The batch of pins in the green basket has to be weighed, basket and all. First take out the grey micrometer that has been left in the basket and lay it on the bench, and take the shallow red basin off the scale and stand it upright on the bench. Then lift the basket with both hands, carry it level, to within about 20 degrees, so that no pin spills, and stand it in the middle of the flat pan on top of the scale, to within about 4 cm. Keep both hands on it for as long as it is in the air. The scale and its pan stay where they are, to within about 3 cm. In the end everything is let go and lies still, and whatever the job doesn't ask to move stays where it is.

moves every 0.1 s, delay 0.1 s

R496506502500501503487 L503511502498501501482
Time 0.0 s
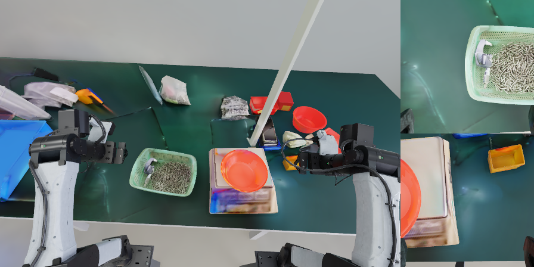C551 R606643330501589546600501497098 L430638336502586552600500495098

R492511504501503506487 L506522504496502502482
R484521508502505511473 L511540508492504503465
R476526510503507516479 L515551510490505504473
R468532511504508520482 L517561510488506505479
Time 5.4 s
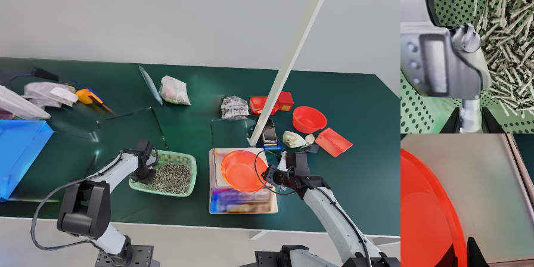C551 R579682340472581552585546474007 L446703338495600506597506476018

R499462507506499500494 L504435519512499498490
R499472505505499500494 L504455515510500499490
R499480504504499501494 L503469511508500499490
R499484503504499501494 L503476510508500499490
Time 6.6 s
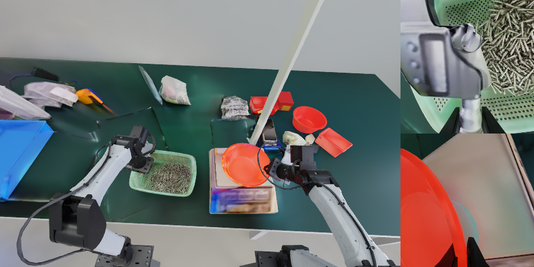C551 R578672342472578555585547476007 L447684343497599516597507477018

hold
hold
hold
R513497496 L494500504
R525493492500502499494 L488499509
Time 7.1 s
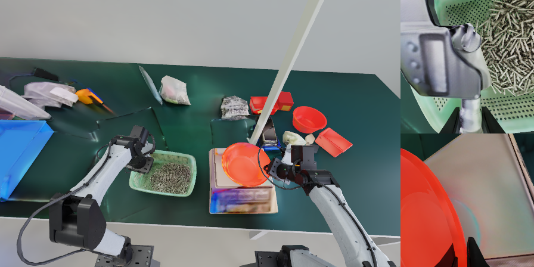C551 R578671342471578555584548476007 L447684343497599516597507478018

R544487488501503499494 L479498516499501500490
R556481486502503499494 L470501521
R562483484503502499494 L462505525497503500490
R561486483504500499494 L459507527496504500490
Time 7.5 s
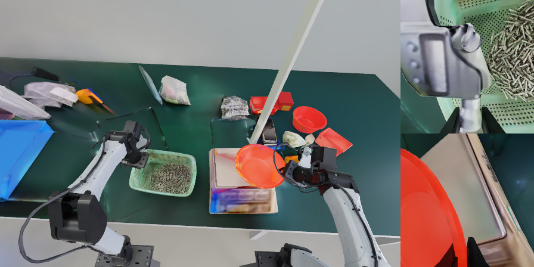C551 R594667336475580555582548468007 L440681348495598518598508480018

R562492482503499499494 L458508529497505499490
R563497483503498499494 L459509530498506499490
R567502483503497499494 L461518528497506498490
R569503482503497499494 L464527527497506497490
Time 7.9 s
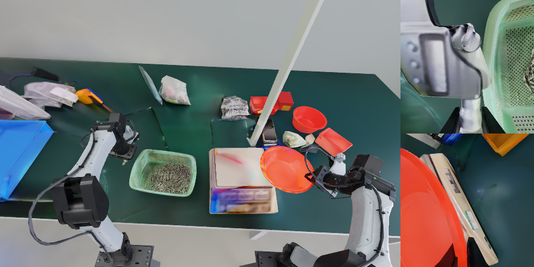C551 R617664329480579557579548461007 L424681358493598518597511480018

R567516483503498499494 L469539523497506496490
R563529484504499499494 L473546522498506496490
R547552487503499500494 L477549519498505496490
R536567491503500500494 L479551516498505496490
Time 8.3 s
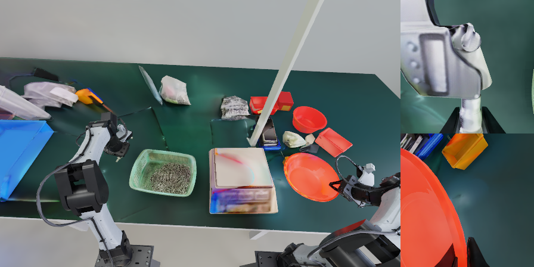C551 R641669323484579559578547458007 L413691366493598517597511478018

R520580490500501504494 L484551511498504496490
R513586488498503507494 L488552506497504495490
R506579489498503507494 L495550498496503495490
R499571490498503507494 L501551491494503494490
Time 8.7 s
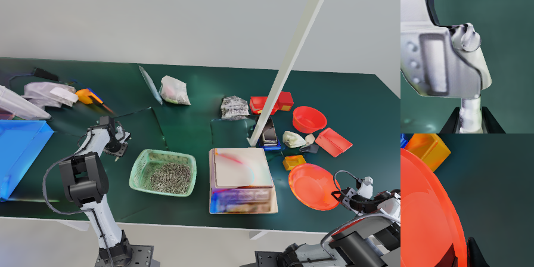C551 R653691322489578562579545458007 L406702373492598520596513477018

R493555492499501507494 L504544488494502494490
R490544493498501507494 L504538488495502494490
R489529493499501507494 L504529489495502495490
R489520494499501506494 L504525489495502495490
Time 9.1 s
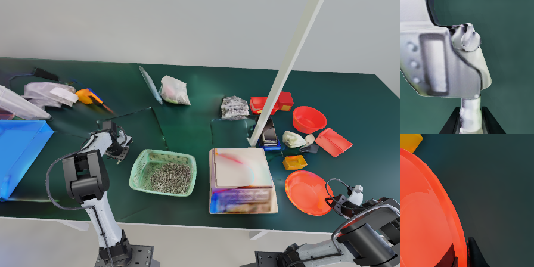C551 R654705321489578562578545457007 L406710373492598519596512476018

R490515494499501506494 L503522489496501495490
R490514495499501506494 L503522489496501495490
R490514494499501506494 L503521489495501495490
R490514494499501506494 L503520489495501495490
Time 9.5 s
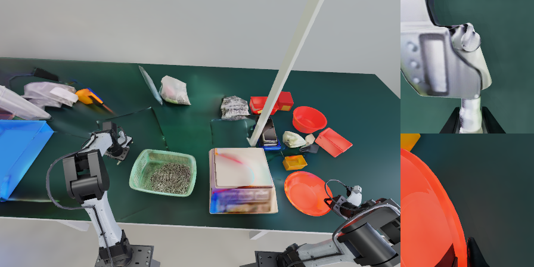C551 R654706321489578562578545457007 L406711373493598519596512475018

R492512495499501505494 L503518490496501495490
R496507498 L503512493498501497490
R498502500 L502505498
R500501500
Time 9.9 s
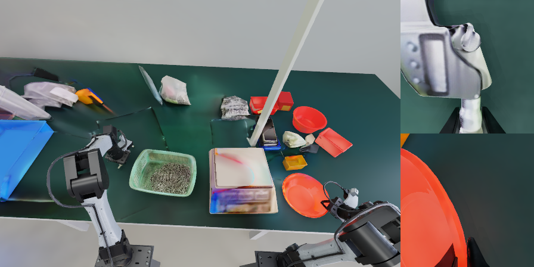C551 R652709319486578561576548456007 L406716370496599515596507475018

hold
hold
hold
hold
R500500500500500500540 L500499500500500500527
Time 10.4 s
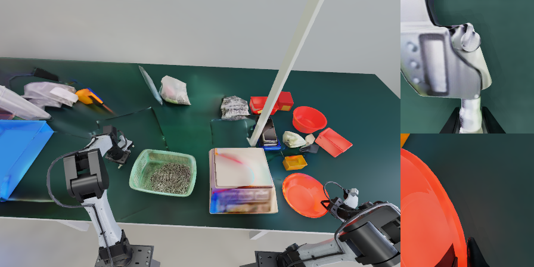C551 R652709319485578561576549456007 L407716370497599515596507474018

R500499500500500500540 L500499500500500500527
R500499499500500500535 L500499500500500500520
R500500499499500500511
R505491496499500500505 L500497499
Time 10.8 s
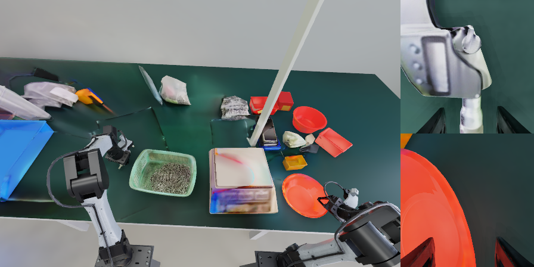C551 R652709320485577562575549456053 L407716370497599516596507474044

R509482494 L500494498
R518469492 L499490497
R526458494501499494500 L499486497
R524443496502497492506 L498481496
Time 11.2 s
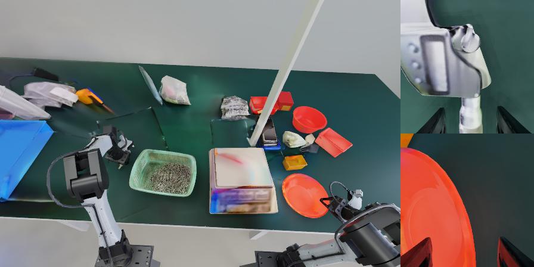C551 R653705317482578560572552454055 L407716370497599515596507474044

R518433498502495492506 L497475498
R499427504502494489508 L496470500
R483427508502493487505 L495466501504500501500
R457447511501493488500 L496464503505499500500
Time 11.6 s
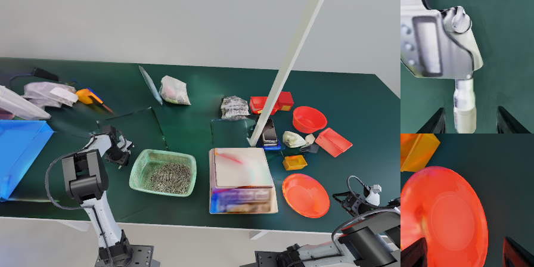C551 R655687315481578560573552455065 L407714367498599512596505474044

R440468517500493489500 L496462504506499499500
R425488514497495494500 L499461504507498497506
R423498512496498497500 L502460504508497495506
R428500510495500498500 L505460504508496493507
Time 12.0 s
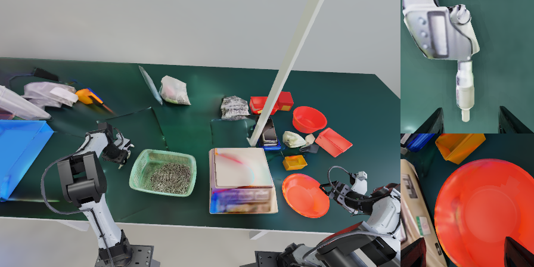C551 R634676321483578561582545465066 L407707366501599513597503474048

R432501508495501498500 L506460505509495491500
R440501507495503498500 L506461505509495491506
R445502506495505498500 L507461504509494490500
R452502505495506497500 L508461503509494490506
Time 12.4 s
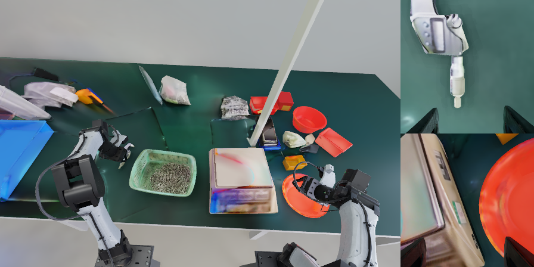C551 R609675325480578559586543472066 L409699365509598518597496477056

R456503505495507497500 L509461503509494490500
R459503505496508496500 L511463503509494490505
R460502506496508496500 L512465502509494490500
R460501507497508495500 L514468500508494490500
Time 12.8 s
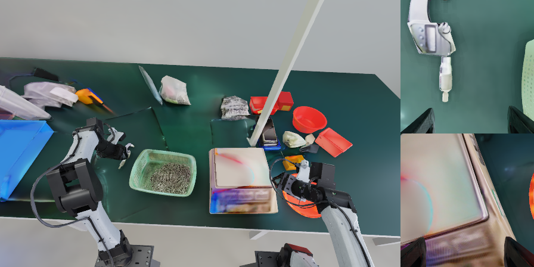C551 R589676328478580555588541475066 L412692365517595524597487481063

R460500509499508495500 L516473496507494489500
R456499512500508494500 L518481493505494489500
R452495515501508494500 L520489491504495489500
R445490519503508494500 L519494492504495490500
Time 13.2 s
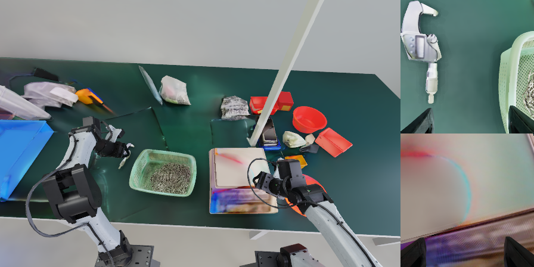C551 R570679329478584549590537476066 L417686364525592531596480483064

R441485523505507495500 L520496492503495490500
R437484524506507495500 L519496493503496491500
R435485525506506495500 L519496493503496492500
R432484525507505496500 L517496494503496492500
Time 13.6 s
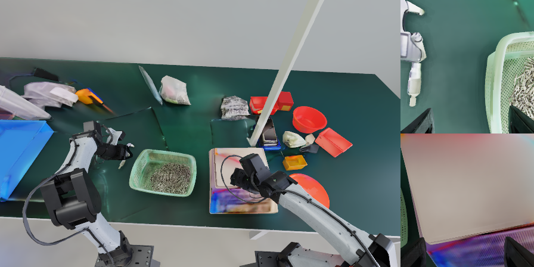C551 R547680333481587546592532477066 L421687363530588536595473487064

R432485524507504496500 L517496494503497493500
R432486522506504496500 L517496495502498493500
R432488520506503496500 L516497495502498494500
R441504518506502497500 L515497496502498495500
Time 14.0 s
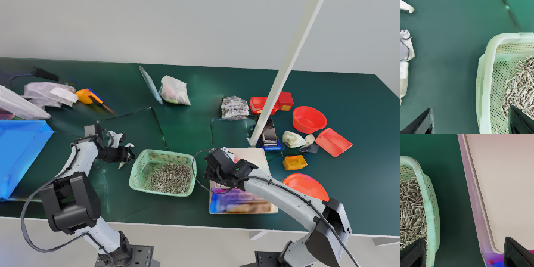C551 R521680339483587546593529479066 L424688361534585539594468489064

R451519515506500496500 L514496495501498495500
R472525511506501496500 L512495496501499496500
R486522508506501497500 L511495497501499497500
R496506506506501498500 L509495498
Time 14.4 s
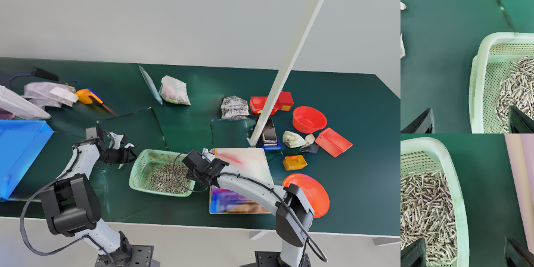C551 R506690342484588545594527481066 L426689361536584541593465490064

R502501502505501496500 L508495498
R502499502504501496500 L507495498
R502499502504501496500 L506495498
R502499502504501496500 L506494498
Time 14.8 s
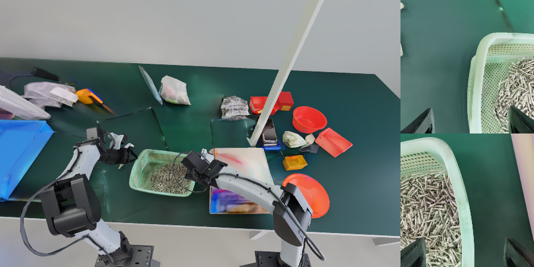C551 R505691343483587546594528481066 L426689360537584541593464491064

R502499502505501496500 L505495499
R501498501504501497500 L503497499
R501499500503501498500 L502500499
hold
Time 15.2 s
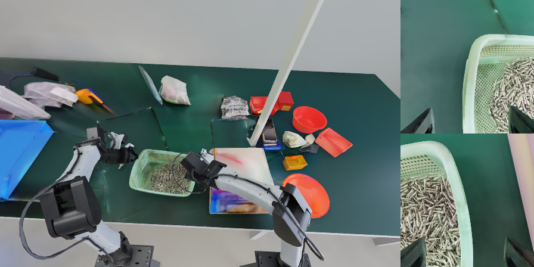C551 R505690343486586549595526481066 L428688360537583542593463490064

hold
hold
hold
hold
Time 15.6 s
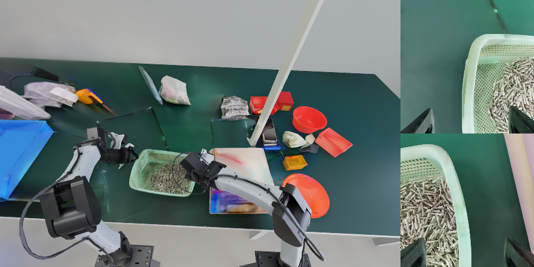C551 R506691343487586550595526481066 L428688360537583542592463490064

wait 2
R496506499500498500500 L501505495
R493513498 L501510491500498500500
R492522498499497499500 L504517491
R492529498498497498500 L506522493
R494530499498498498493 L508525496
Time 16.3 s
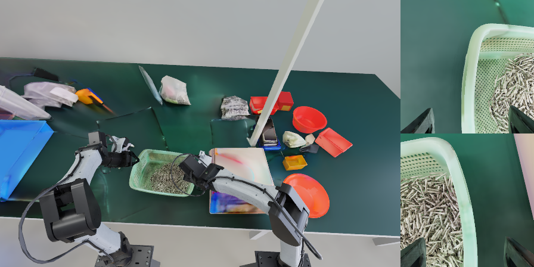C551 R503694343485585551595527482066 L429692358537583543593463491064

R494528499499498499493 L509526497
R495522499499499499480 L506521499499498500478
R496517499499499499483 L504519498498498500478
R498510499499499499492 L500513499498498501490
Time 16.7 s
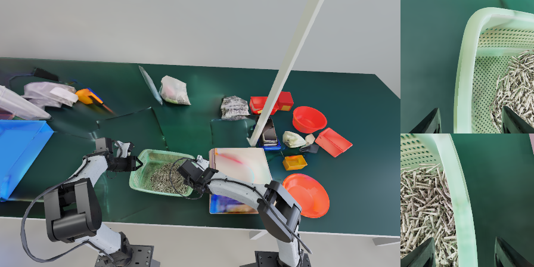C551 R502703343486585550595526483047 L433698357538582543592463490047

R499505499 L499509500
R500502500 L497507501
R500502500 L496507501
R500502500 L496507500
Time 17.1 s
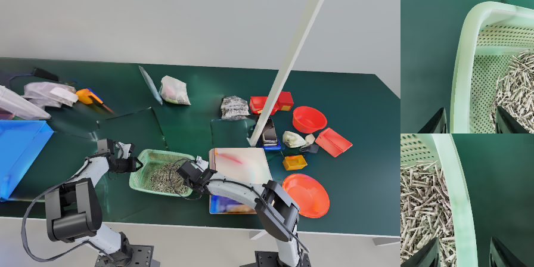C551 R501704343486585550595526483043 L434700357538582543592462491042

R500502500 L496507500
R500502500 L497507500
L497506500
L498505500
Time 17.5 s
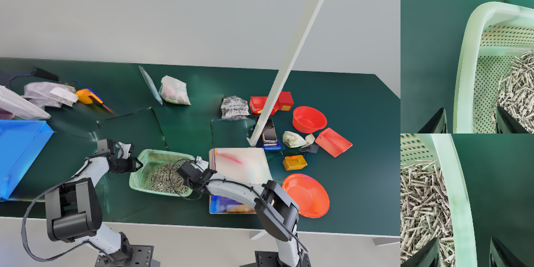C551 R501705343486586550595526483043 L433700357537582544592463491042

L499503500
hold
hold
hold
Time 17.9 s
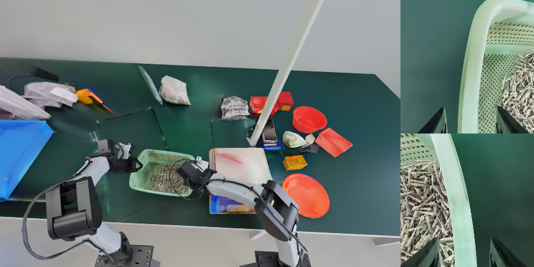C551 R501705343486586550595526483043 L433701357536583543593463492042

R499499500500500500460 L500499500500500499460
R499497500500500500460 L500498500500500499460
R499497500500500500483 L500497500500500499483
R499496501500500501486 L500496501500500499486
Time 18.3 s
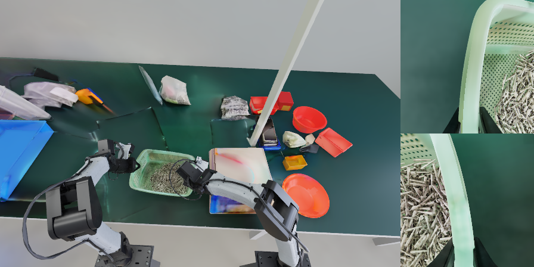C551 R501705343486586550595525483015 L433701357536583543593464492015

R499495500500500501486 L500495501500500499486
R499493500500500501486 L500493501500500499486
R499484500 L500484501
R499475500 L500475502
R497465502 L500465503
R496456504502500503490 L500456508505500500490
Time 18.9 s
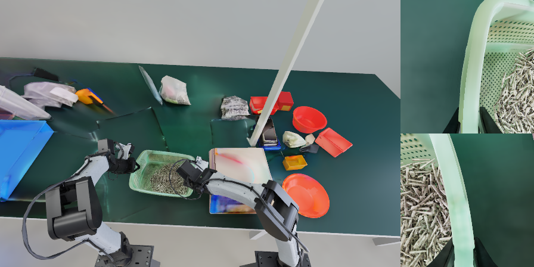C551 R502704342487587547596523483015 L433701354536585538593463494015

R496455507505501503490 L499454512508500500490
R496455510507502504490 L500452516511501500490
R496458512509502504490 L500455518513501500490
R497461512509502504490 L500458517513501500490
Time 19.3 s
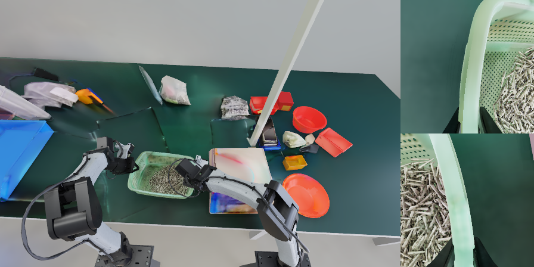C551 R502702340488590542596521482015 L433699352536587533593462497015

R497463511509501504490 L501461516513501500490
R497463511509501504490 L501461516513501500490
R497463511509501504490 L501461516513501500490
R498463511509502504490 L501461516513501500490
R498466510508501504490 L501465515512501499490
